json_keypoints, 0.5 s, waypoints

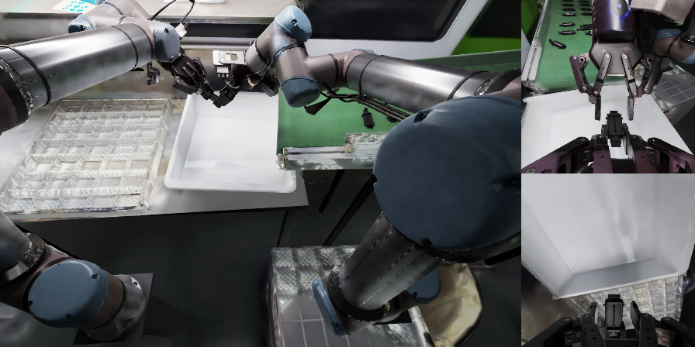R 503 67 276, 22 60 -77, -94 35 0, 48. L 517 106 284, -24 -66 -71, -94 34 0, 22. Camera -112 -1 749, 58 -6 -81, -6 -100 3
{"right": {"points": [477.1, -5.5, 367.6, 535.0, 55.3, 275.4, 471.5, 78.6, 275.7]}, "left": {"points": [546.3, 184.9, 369.6, 497.6, 112.8, 284.3, 537.3, 98.5, 284.1]}}

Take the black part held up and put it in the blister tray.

{"right": {"points": [415.1, -140.3, 417.2, 488.5, -123.6, 317.8, 441.5, -74.8, 314.5]}, "left": {"points": [584.0, 357.4, 321.5, 556.2, 278.1, 235.3, 576.1, 273.8, 235.2]}}
